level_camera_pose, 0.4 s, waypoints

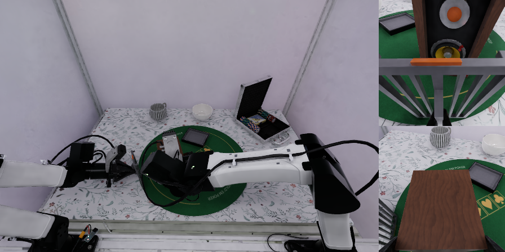R -62 486 393, -21 50 84, 97 -1 25, 86. L -220 574 410, 87 40 29, 35 -9 -93, 5. Camera 655, 0 65 76, 100 0 0
R484621348479550584597499525086 L445643353587540529535491407005

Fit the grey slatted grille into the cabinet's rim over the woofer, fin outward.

R484621348479550584597499525072 L454641353593530523524500403000
